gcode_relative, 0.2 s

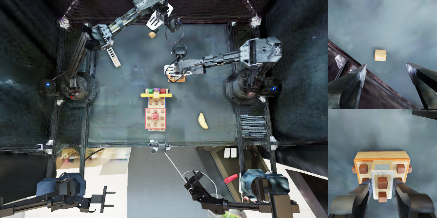R 78 -90 59, 26 2 -96, 0 100 3, 31. L 287 6 164, 4 0 -100, -75 66 -3, 53. Camera -310 -5 1035, 19 -1 -98, -1 -100 1

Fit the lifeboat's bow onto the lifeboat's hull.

T1 G91 G1 X0.0 Y0.0 Z0.0 A0.0 B0.0 C0.0 S19.5
T2 G91 G1 X19.2 Y10.1 Z-20.2 A0.3 B0.7 C-1.7 S53.4
